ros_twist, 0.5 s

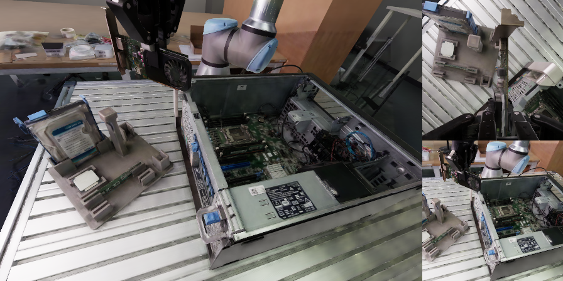R 247 366 283, 0 -1 -100, -70 -72 1, 16. Camera 267 688 414, -28 -64 -72, -95 29 12

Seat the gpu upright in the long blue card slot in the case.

twist: {linear: {x: -0.245, y: 0.112, z: -0.019}, angular: {x: -0.06, y: -0.01, z: 0.94}}
gripper: {position: 0.000}
